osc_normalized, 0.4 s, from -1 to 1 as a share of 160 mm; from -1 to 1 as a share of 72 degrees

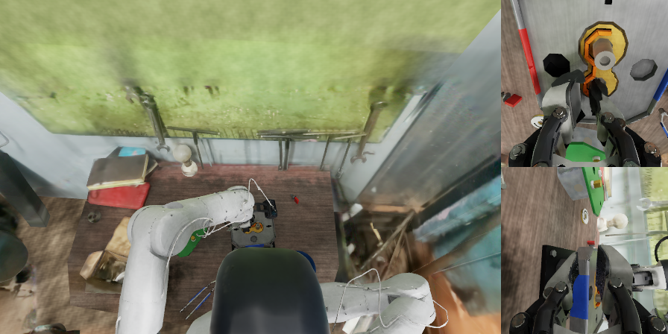R 278 29 123, 51 82 -26, 35 7 93, 19. L 437 12 106, 6 -13 -99, -98 -17 -4, 6. Camera 78 20 1211, 49 -1 -87, 1 -100 2

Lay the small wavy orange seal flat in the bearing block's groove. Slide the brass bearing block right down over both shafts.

[0.000, 0.000, 0.000, 0.000, 0.000, 0.000, 0.70, 0.001, -0.002, -0.008, 0.000, 0.000, 0.000, 1.00]
